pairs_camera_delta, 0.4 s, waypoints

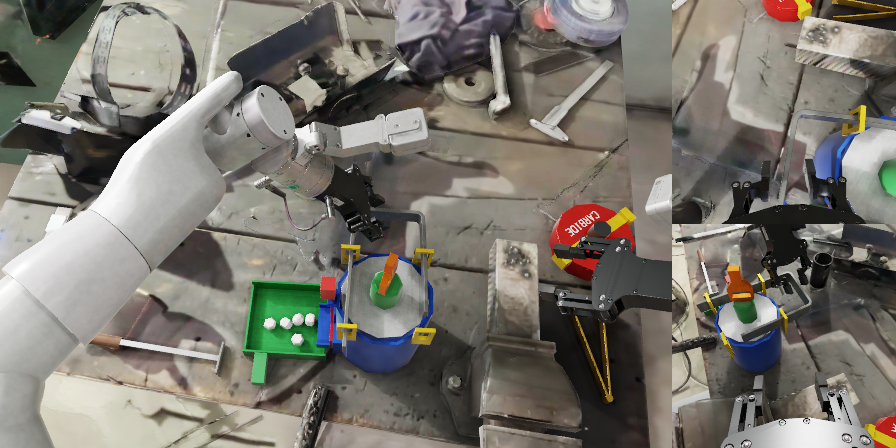R 247 53 658, -73 -7 68, 46 -79 41, 48. L 54 -16 805, 57 30 76, 15 88 -46, 32. Camera 879, 0 -46 -89

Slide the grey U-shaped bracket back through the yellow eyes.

R: position x=+0 y=+0 z=+0 rotation rx=-0.1 ry=-0.1 rz=-0.1 grip=+1 | L: position x=+9 y=-1 z=+4 rotation rx=-0.3 ry=+5.6 rz=+11.1 grip=+1
